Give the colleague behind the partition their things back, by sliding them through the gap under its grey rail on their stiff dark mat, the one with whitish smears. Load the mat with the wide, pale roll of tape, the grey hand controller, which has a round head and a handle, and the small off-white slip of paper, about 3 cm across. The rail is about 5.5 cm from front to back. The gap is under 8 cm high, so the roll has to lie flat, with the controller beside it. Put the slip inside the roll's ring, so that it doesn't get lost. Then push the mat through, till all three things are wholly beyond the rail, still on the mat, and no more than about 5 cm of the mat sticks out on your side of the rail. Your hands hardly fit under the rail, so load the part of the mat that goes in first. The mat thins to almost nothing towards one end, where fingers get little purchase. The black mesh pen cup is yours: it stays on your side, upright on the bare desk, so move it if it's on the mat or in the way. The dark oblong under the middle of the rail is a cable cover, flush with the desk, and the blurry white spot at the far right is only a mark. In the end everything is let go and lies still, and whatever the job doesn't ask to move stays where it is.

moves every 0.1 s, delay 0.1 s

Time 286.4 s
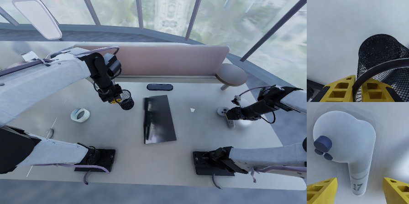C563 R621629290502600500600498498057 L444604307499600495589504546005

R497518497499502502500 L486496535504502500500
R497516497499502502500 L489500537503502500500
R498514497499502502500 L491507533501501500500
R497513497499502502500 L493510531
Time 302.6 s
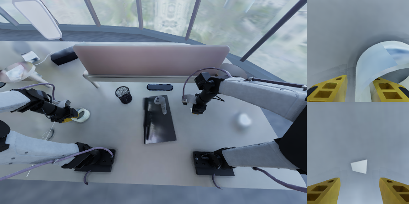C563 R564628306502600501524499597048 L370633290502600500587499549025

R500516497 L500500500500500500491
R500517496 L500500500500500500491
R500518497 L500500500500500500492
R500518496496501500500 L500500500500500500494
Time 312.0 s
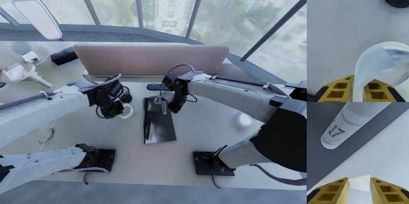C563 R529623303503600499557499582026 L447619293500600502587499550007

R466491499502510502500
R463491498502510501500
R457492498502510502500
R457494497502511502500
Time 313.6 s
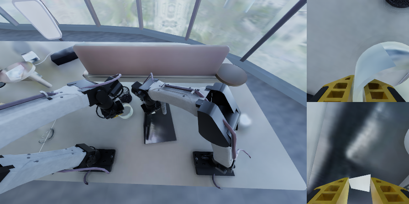C563 R495632302504600499585497553026 L447619293500600502587499550007

R498506496
R500508495
R501507494
R501507494
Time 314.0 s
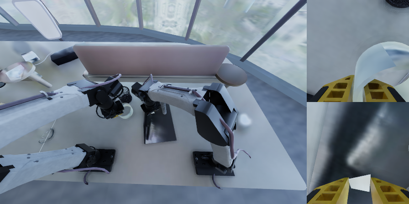C563 R495634302503600500586497552026 L447619293500600502587499550007

R500507494
R500505495
R501503494
R500501494
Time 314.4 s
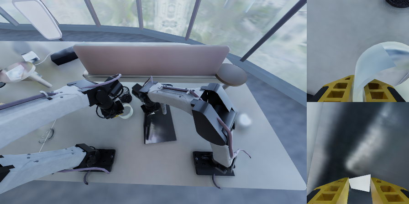C563 R495636302503600500586497551026 L447619293500600502587499550007

R501501494
R501501494
R501501494
R501501494
R501501494
R501501494
R501501494
R501501494
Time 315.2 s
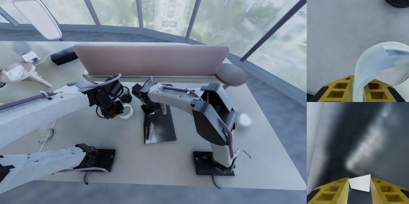C563 R495636302503600500586497551026 L447619293500600502587499550007

R501501494
R501501494
R501501494
R501501494499499500514
R501501495499499500514
R500501494499499500509
R499501493
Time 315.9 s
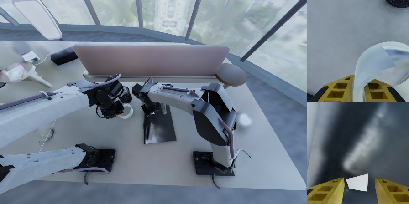C563 R495636303504600502586496551038 L447619293500600502587499550007

R499501493
R499501493
R499501493
R499501493
R499489493
R499476493
R498467492506502504500
R493459495515504509500
R496453487522507512500
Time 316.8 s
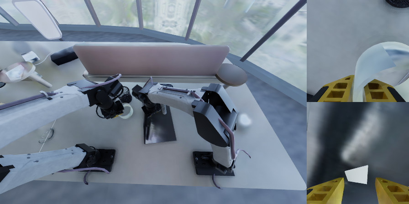C563 R496635299505600501586495551039 L447619293500600502587499550007

R502452480525509511500
R509460473524510509500 L510499501
R512468470522511508500 L521498502
R512475478518510506500 L522497504
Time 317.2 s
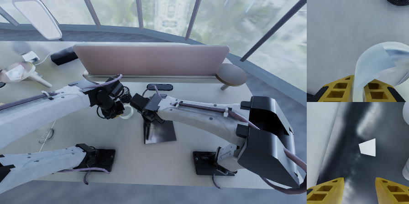C563 R497625288495597525589493546039 L449620291499600500588501548007

R511477478517510506500 L529491509502497499500
R511478476517510507500 L536486513504497498500
R509479482514508507500 L531487512504497498500
R508478482514508508500 L531488512503496498500
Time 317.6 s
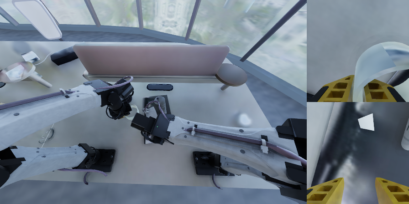C563 R500624279494593536591490541039 L457620292499600500588501547007

R509480479515509508500 L534489511502496498500
R510482471515508508500 L540489511503497498500
R509482471515509509500 L540490510502497499500
R510483476516510510500 L537492509502497499500
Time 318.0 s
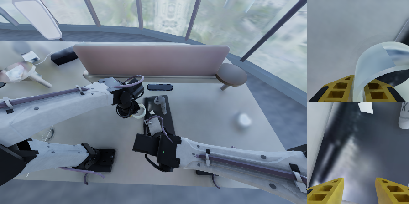C563 R503623268492588546592489537039 L468620293499600500588501548007

R510484478516511510500 L535494510502497499500
R510486480516511511500 L532496509502497499500
R508487482516511512500 L531498509502497499500
R507489485517510512500 L526501508502497499500
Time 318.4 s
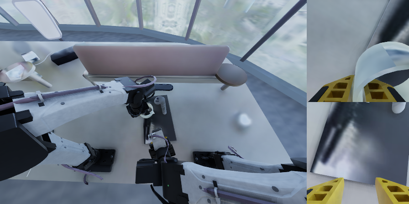C563 R506622257491581558594489531039 L479621294499600500588501548007

R506492486517510511500 L523504508503497498500
R506497489517510510500 L517507508503498498500
R504499492517510511500 L513508509503498498500
R500495497513508511500 L508504508
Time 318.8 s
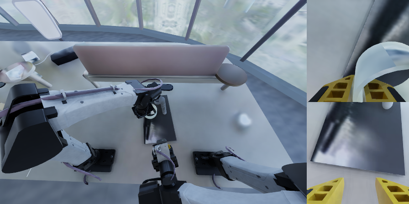C563 R509624249491570571597489523039 L485626295499600500587501549007

R497495499512507511500 L505505506
R496494499512506511500 L503506505
R495495498511504509500 L502506504
R492494499510504510500 L499508501
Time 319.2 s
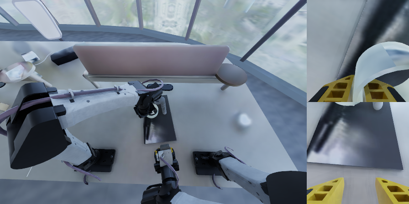C563 R511626248493563578598490517039 L486627296500600502587499550007

R490494500509503510500 L498510500
R489494500508502510500 L498509500
R490495500507501508500 L498509500
R489495500506501508500 L498509500
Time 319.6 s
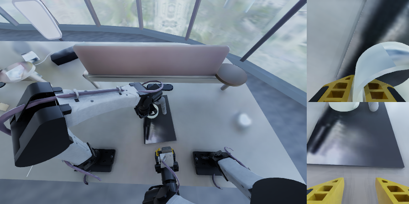C563 R512628248493557582599493513039 L486629296500600502587499550007

R489493499504500506500 L498507500
R489491499503500506500 L497505500
R489490498502499505500 L498502500
R490490499502499504500 L499502500
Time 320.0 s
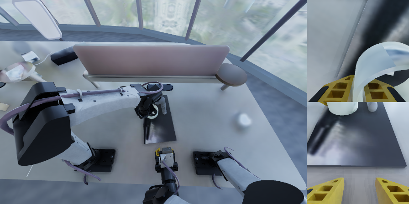C563 R512629248493555584599495511039 L486631296500600502587499550007

R491490499503498504500 L498502501
R491490499503498504500 L498502501
R491490499502498504500 L498502501
R491491499502499503500 L498501501
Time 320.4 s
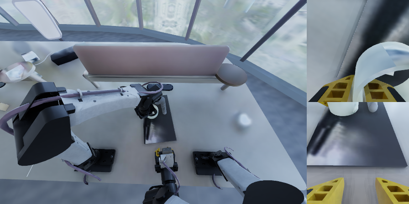C563 R511629248493554584599496511039 L486631296500600502587499550007

R491491499502499503500 L498502500
R491491499502499503500 L499501501
R491491499502499503500 L498501501
R491490499502498503500
R491490499502498503500
R491490500502498503500
R491496500502499503540 L499501501500500501522
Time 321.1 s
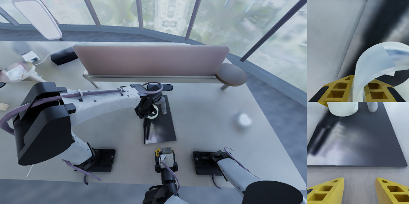C563 R511629248493554584599496511039 L486631296500600501587499550007

R491502499502499503540 L499501501500500501522
R492507500502499503533 L499501501500500501513
R492507500502498503515
R494505501502498503507 L499488500
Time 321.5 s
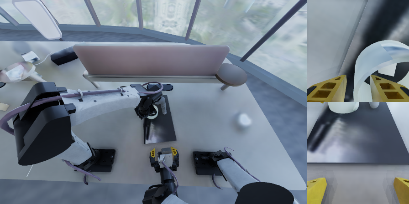C563 R511632248493554584599497511089 L486631296500600502587499550029

R496504502503499502500 L499475500
R498502502503499501500 L500460502502500499500
R497501502503499501500 L506447508507500496500
R497500502 L507449509508500495500
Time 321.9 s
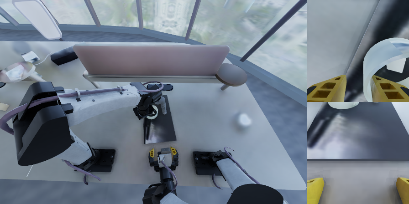C563 R510635248492554584599498511092 L483628294495600498587506550029

R498500501 L498449510510500494500
L487452508510500495500
L486459506508500496500
L479462507508500497500
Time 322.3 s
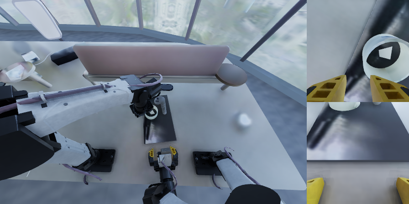C563 R510635248491552585599499511092 L482614295499600505586499550029

L471466506507501498500
L476473505506501499500
L472475503505502499500
L468477500504502500500
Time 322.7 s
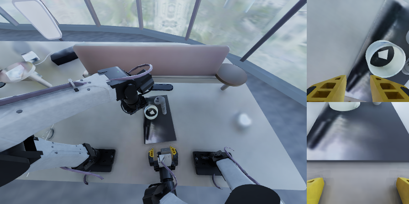C563 R510635248491552585599499511092 L476607297500599510586495551029

L461476500503502501500
L462474500505502500500
L465477500505503500500
L466480499504503500500
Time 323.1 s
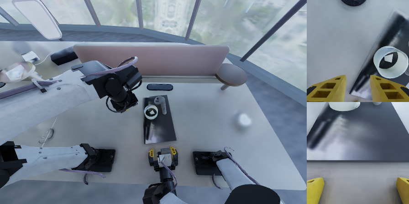C563 R510635248491552585599499511092 L466601297500599513585493552029

L467482499503503501500
L469483499503503501500
L471484498504504501500
L473485498504504501500
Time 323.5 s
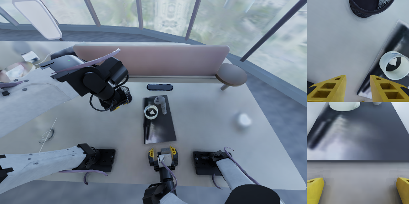C563 R510635248491552585599499511092 L455595298500599516585491552029

L474486497503504501500
L476487497503503501500
L483490497502503501500
L485491496502503500500
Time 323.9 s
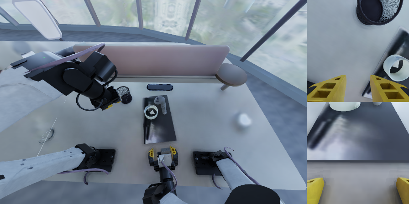C563 R510635248491552585599498512092 L450592298500598518585490551029

L486492497
L487492496
L488492496
L489492496
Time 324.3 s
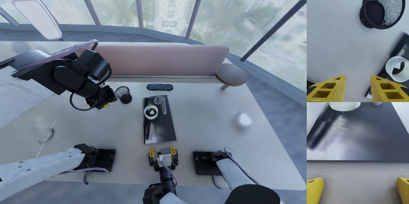C563 R510635248491552585599498512092 L446591298500598519586490551029

L490492496502502500500
L491491496502502499500
L490490496502502499500
L492492496
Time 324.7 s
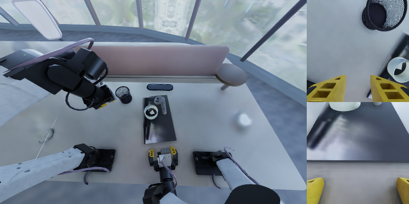C563 R510635248491552585599498512092 L444590298499598520586490550029

L495493496
L497493496
L497493496
L497494496
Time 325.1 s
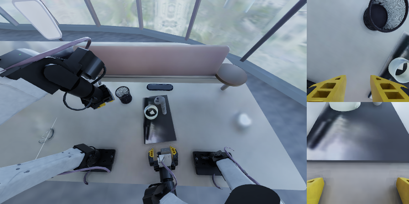C563 R510635248491552585599498512092 L443590298499598520586491550029

L498493496
L497494496
L497494496
L498494496
L497494496
L497494496
L497494496
L497494496
R498503502 L497494496
R496506503499499500500 L499495497
R496508507 L500497498
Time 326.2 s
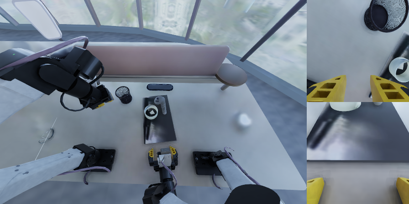C563 R509635248490552585599500512092 L442589297499598521586490549029

R499509511 L501499499
R503509515
R506509519498503498500
R509509521497504498500
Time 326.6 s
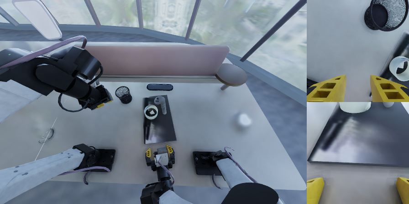C563 R505635250485550585599500517093 L442589297500598521587490549029

R511509521496505497500
R511509523495506497500
R510509526495506497500
R509509530494506497500
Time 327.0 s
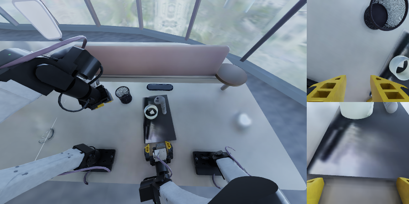C563 R503635255485548587599500517093 L442589297500598520587490549029

R509509533494506497500
R509509533494506497500
R509510533494505496500
R509510532494505496500
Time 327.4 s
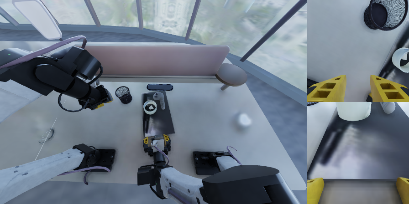C563 R501635265488547587599501513093 L442589297500598520587490549029

R509510532493504496500
R509510531493504496500
R509510531494504496500
R509510531494503496500
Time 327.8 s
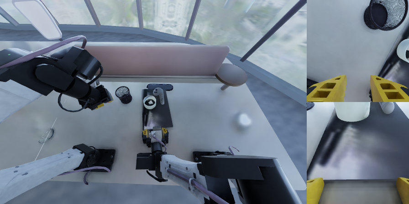C563 R499635275491548587600501509093 L442589297500598520587490549029

R508510531494503496500
R509511531494503496500
R508510531495503496500
R506510532496503496500
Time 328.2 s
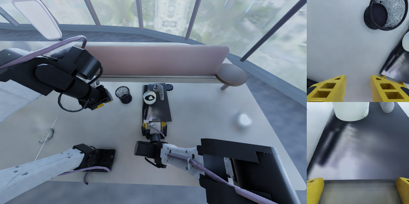C563 R499635285494550586600502507093 L442589297500598520587490549029

R505511532496502496500
R504510533496502497500
R504510532496502497500
R503510532495503498500
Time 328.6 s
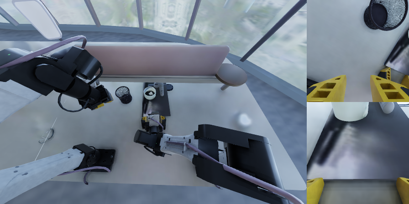C563 R498635295496550587600500504093 L442589297500598520587490549029

R503510532496503498500
R504510533496502498500
R505510533496502498500
R505510533496503498500
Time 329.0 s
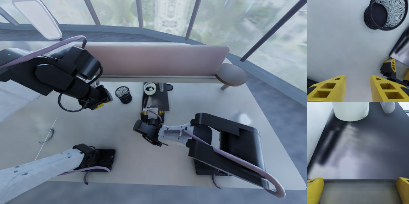C563 R496635307498551586600500502093 L442589297500598520587490549029

R505511533496503498500
R506511533496502498500
R507511533497502498500
R508511533497502498500
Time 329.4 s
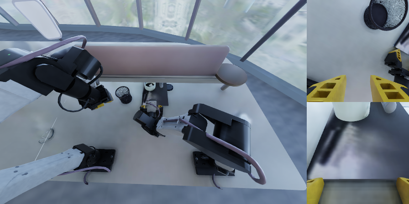C563 R495635317500551586600500500093 L442589297500598520587490549029

R509511533496502498500
R510511533496501498500
R510511533496501498500
R510511533497501498500
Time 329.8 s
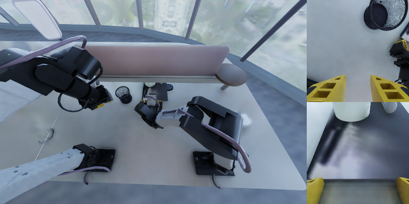C563 R494635327500552586600500500093 L442589297500598520587490549029

R510511533497501498500
R511512532497501498500
R511512531496501498500
R511512527496501498500
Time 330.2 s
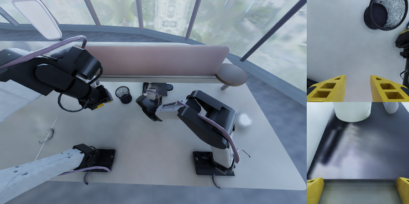C563 R494635336500552586600500500093 L442589297500598520587490549029

R512512525497501498500
R512512521497502498500
R512512519497502498500
R512512516497502498500
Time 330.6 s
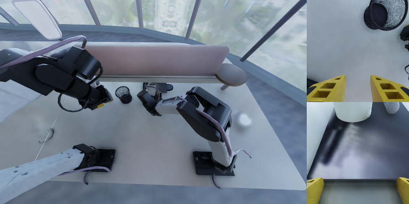C563 R493636343499552586600500501093 L442589297500598520587490549029

R513512514496502498500
R513511510496503498500
R514510507497503498500
R514508503497503499500
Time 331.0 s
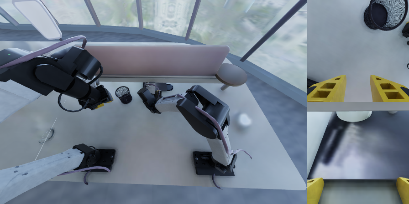C563 R493636346499552585600500501093 L442589297500598520587490549029

R514506501497503499500
R514498493497503499500
R514489486498503499500
R513481478498503499500
R512475474499503500500
R507471473501504502500
